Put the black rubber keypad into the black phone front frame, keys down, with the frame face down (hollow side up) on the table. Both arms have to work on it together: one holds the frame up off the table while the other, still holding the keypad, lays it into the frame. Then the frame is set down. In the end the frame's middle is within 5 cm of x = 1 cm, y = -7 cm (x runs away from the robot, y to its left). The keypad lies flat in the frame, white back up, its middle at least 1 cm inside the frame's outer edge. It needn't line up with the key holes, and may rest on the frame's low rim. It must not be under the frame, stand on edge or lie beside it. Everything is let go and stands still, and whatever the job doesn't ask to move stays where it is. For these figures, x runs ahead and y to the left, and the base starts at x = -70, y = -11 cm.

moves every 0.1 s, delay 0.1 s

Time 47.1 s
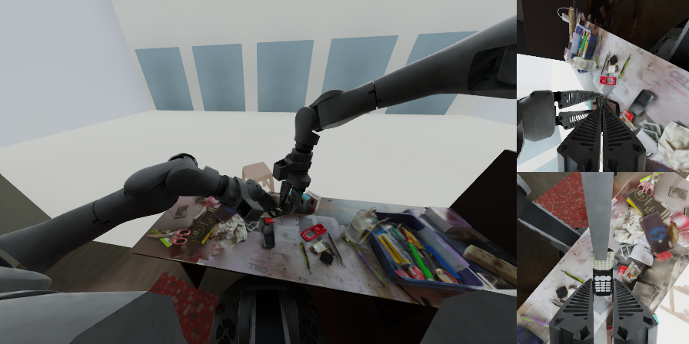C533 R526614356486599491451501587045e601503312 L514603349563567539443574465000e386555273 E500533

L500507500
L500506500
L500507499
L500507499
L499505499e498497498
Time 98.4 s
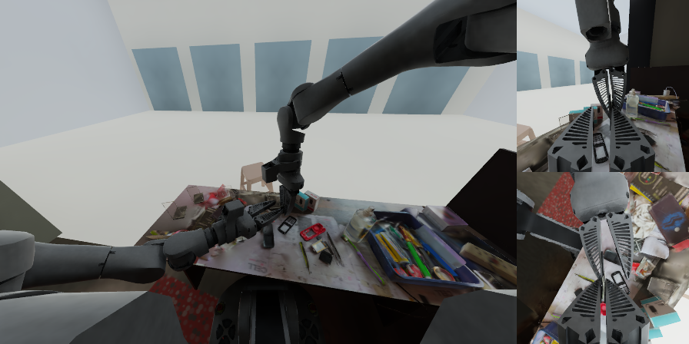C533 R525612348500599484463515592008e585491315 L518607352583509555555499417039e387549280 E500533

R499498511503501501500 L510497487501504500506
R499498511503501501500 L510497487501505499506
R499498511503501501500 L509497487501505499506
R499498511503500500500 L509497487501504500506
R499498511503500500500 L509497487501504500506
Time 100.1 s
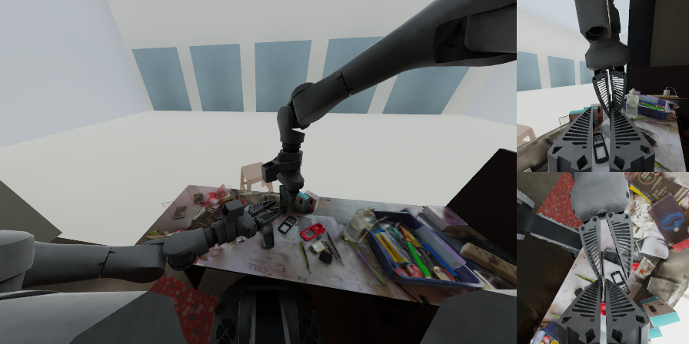C533 R525612348500599484463515592008e585491315 L518607352583509555555499416039e387549280 E500533

R499498511503501501500 L510497487501504499506
R499498511503501501500 L510497487501504500506
R499498511503501501500 L509498487501505500506
R499499511503500500500 L509498487501505500506
R499499511503500500500 L509498486501504500506
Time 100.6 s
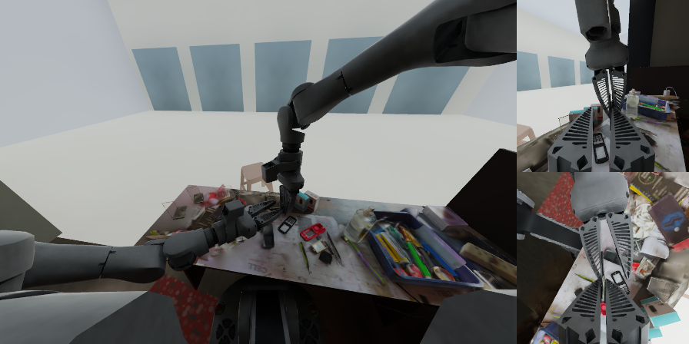C533 R525612348500599484463515592008e585491315 L518607352583509555555499416039e387549280 E500533

R499498511503501501500 L509498487500504500506
R499498511503501501500 L510497487501504500506
R499498511503501501500 L509498487501504499506
R499499511503500500500 L509498487501504499506
R499499511503500500500 L509498487501504500506
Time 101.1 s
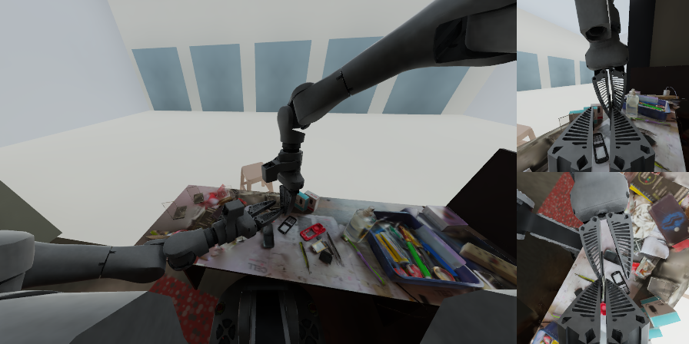C533 R525612348500599484463515592008e585491315 L518607352583509555555499417039e387549280 E500533

R499498511503501501500 L509498487501504500506
R499498511503501501500 L510497486501505500506
R499499511503501501500 L510497486501505500506
R499499511503500500500 L509498487501504500506
R499499511503500500500 L509498486501504500506
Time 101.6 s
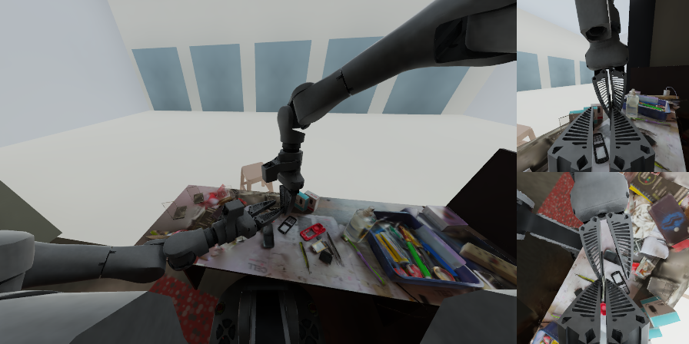C533 R525612348500599484463515592008e585491315 L518607352583509555555499417039e387549280 E500533

R499499511503501500500 L509498486501504500506
R499498511503501501500 L510498486501505499506
R499498511503501501500 L510497486501505499506
R499499510 L510497486500504500506
R499499510 L509498486500504500506
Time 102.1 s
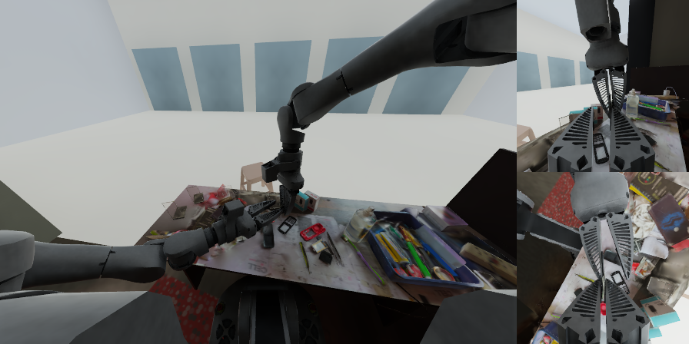C533 R525612348500599484463515592008e585491315 L518607352583509555555499416039e387549280 E500533

R499498511503500500500 L509498487501504499506
R499498511503500500500 L509497487501504499506
R499498511503501500500 L510497487501504500506
R499498511503501501500 L510497486501505500506
R499498511503501501500 L510497486501505500506
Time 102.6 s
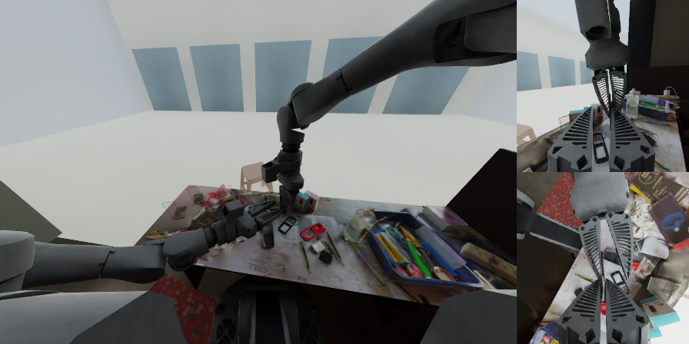C533 R525612348500599484463515592008e585490315 L518607352583509555555499417039e387549280 E500533

R499498511 L509497486501505499506
R501498504507501502490 L509498486501504499506
R504498496510501503493 L509497487500504499506
R507497490509501503494 L510497487501504500506
R507497488506501502500 L508497490501503500505
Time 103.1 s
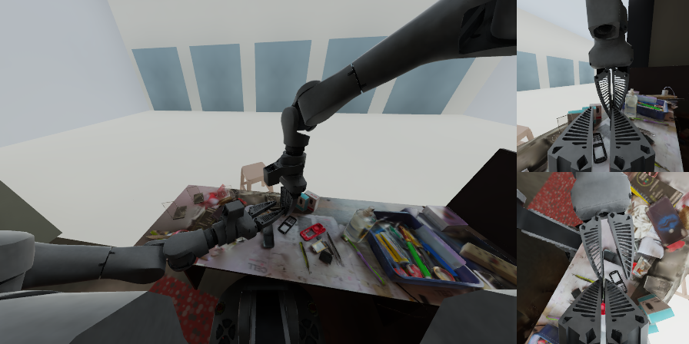C533 R526612347498600493463506593004e589488312 L519607350584509553554499416040e387549280 E500533

R505498491503502502500 L505498493
R506499496 L503499496
R508500499 L502500498
R507501501
R508501502
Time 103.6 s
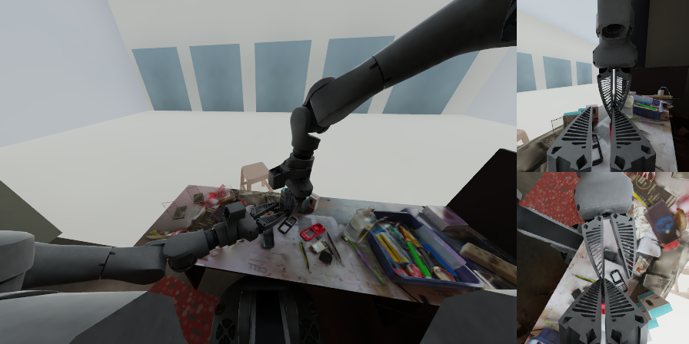C533 R527611344494600497464501593003e595486308 L521606348585508551552499414042e387549280 E500533

R510501503
R512501504
R512501505
R513502506
R515502507
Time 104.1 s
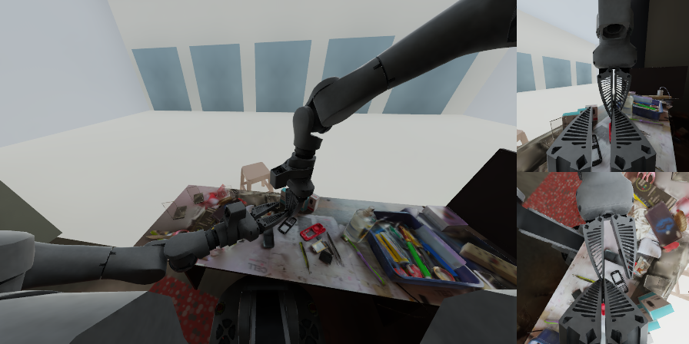C533 R528611344493600496463501593003e596486308 L521606348586508551551499414043e387549281 E500533

R516502508501501497498
R516502508501501497498 L498501501
R515502508501501497498e505504500 L498501501
R515502508502502497498 L498501501
R514502509502502497498 L497501502
